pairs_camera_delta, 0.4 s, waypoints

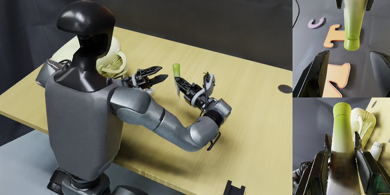R 108 -53 1028, -62 -58 53, 29 46 84, 32. L 58 -89 1069, 90 -30 -32, 42 42 81, 50. Camera 818, 0 -76 -65

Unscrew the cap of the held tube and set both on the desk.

R: position x=+1 y=-5 z=-4 rotation rx=+1.5 ry=-0.3 rz=+0.4 grip=-32 | L: position x=+0 y=-4 z=+1 rotation rx=+0.5 ry=-0.3 rz=-0.5
